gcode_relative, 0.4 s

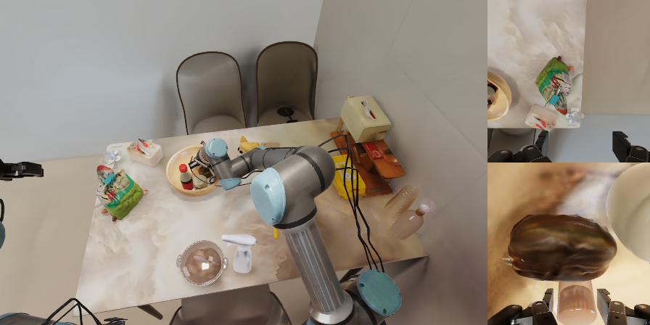R 676 58 60, 50 29 -81, -50 86 0, 53. L 378 477 452, 52 -1 -85, 0 100 -1, 73. Camera -121 -24 1020, 62 -10 -78, -16 -99 0

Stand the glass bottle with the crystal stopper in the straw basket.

T1 G91 G1 X-8.9 Y-6.3 Z32.4 A0.0 B0.0 C0.0 S52.5
T2 G91 G1 X0.0 Y0.0 Z0.0 A0.0 B0.0 C0.0 S73.1
